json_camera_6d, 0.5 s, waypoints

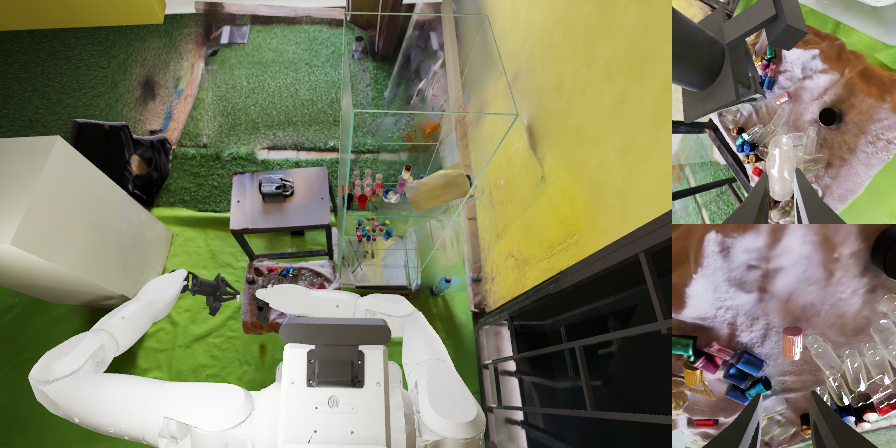R -208 286 1468, 13 24 96, -84 -49 23, 29. L -363 256 1381, 75 32 58, -59 73 36, 15. Camera 1524, -1 -41 -91
{"right": {"position": [-0.208, 0.286, 1.468], "rotation": [-0.524, 0.840, -0.139, -0.842, -0.487, 0.230], "gripper": 0.029}, "left": {"position": [-0.363, 0.256, 1.381], "rotation": [0.310, 0.608, -0.731, -0.587, 0.727, 0.356], "gripper": 0.015}}

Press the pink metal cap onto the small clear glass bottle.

{"right": {"position": [-0.216, 0.293, 1.472], "rotation": [-0.518, 0.843, -0.148, -0.847, -0.481, 0.225], "gripper": 0.030}, "left": {"position": [-0.368, 0.250, 1.379], "rotation": [0.329, 0.592, -0.735, -0.568, 0.746, 0.347], "gripper": 0.000}}
